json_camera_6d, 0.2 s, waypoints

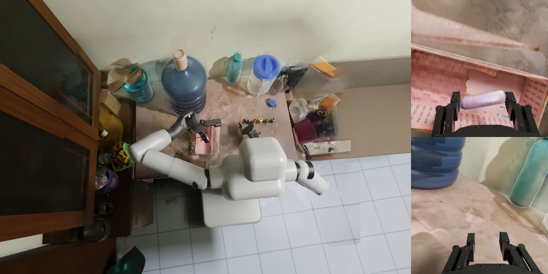R 241 -94 1405, -52 -79 33, 80 -58 -13, 31. L 5 -2 1380, 32 32 89, 20 89 -40, 56. Camera 1419, 0 -29 -96
{"right": {"position": [0.241, -0.094, 1.405], "rotation": [-0.294, -0.195, -0.936, 0.804, -0.580, -0.132], "gripper": 0.031}, "left": {"position": [0.005, -0.002, 1.380], "rotation": [0.926, -0.309, -0.219, 0.204, 0.895, -0.397], "gripper": 0.056}}

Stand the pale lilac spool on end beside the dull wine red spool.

{"right": {"position": [0.231, -0.086, 1.407], "rotation": [-0.319, -0.066, -0.946, 0.728, -0.656, -0.199], "gripper": 0.032}, "left": {"position": [0.013, -0.006, 1.382], "rotation": [0.899, -0.343, -0.271, 0.211, 0.883, -0.419], "gripper": 0.044}}
